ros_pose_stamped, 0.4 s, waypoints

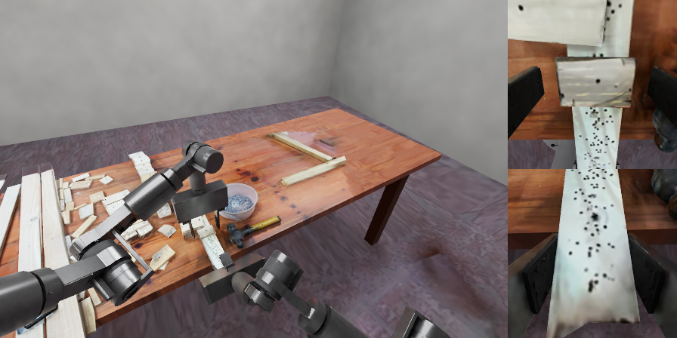R 491 100 24, 65 35 -67, 47 -88 0, 46. L 614 168 51, 0 0 -100, 48 -88 0, 81. Base. Camera 57 4 702, 81 0 -58, 0 -100 0
right_pose: {position: {x: 0.4910, y: 0.0997, z: 0.0236}, orientation: {x: -0.888, y: -0.221, z: -0.392, w: 0.099}}
right_gripper: {position: 0.0459}
left_pose: {position: {x: 0.6137, y: 0.1681, z: 0.0508}, orientation: {x: -0.969, y: -0.247, z: 0.001, w: 0.002}}
left_gripper: {position: 0.0806}
base: {forward: 0.0000, left: 0.0000, turn_left: 0.000}

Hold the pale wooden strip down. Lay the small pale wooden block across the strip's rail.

right_pose: {position: {x: 0.4909, y: 0.0999, z: 0.0236}, orientation: {x: -0.888, y: -0.221, z: -0.392, w: 0.100}}
right_gripper: {position: 0.0082}
left_pose: {position: {x: 0.6115, y: 0.1696, z: 0.0536}, orientation: {x: -0.969, y: -0.247, z: 0.004, w: 0.005}}
left_gripper: {position: 0.0797}
